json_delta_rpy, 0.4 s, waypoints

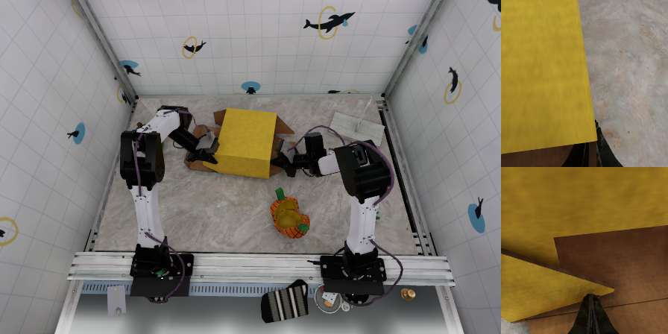R 384 -63 32, 25 86 -45, 96 -29 -2, 0. L 361 158 79, -24 -68 -69, -96 25 9, 3. Camera -165 -14 946, 50 4 -87, 2 -100 -3

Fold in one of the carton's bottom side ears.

{"right": {"position": {"x": -3.8, "y": -43.9, "z": 12.2}, "rotation": {"roll": 1.6, "pitch": 2.0, "yaw": 3.2}}, "left": {"position": {"x": 0.6, "y": 2.5, "z": -1.6}, "rotation": {"roll": -0.1, "pitch": -4.6, "yaw": 0.4}, "grip": 0.00}}
